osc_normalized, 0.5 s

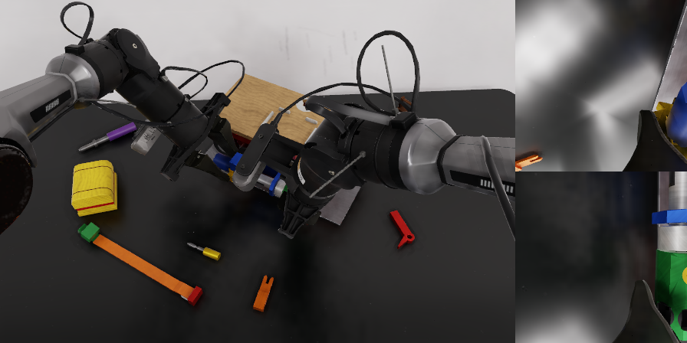R 365 -32 68, 38 9 -92, 81 -50 29, 38. L 427 78 69, -9 -55 -83, 81 -52 26, 32. Camera 14 19 567, 62 2 -78, -1 -100 -3

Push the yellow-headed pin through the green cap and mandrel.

[-0.115, -0.086, 0.265, 0.047, -0.094, -0.013, 0.24, -0.062, 0.183, 0.248, 0.034, -0.179, -0.043, 0.34]
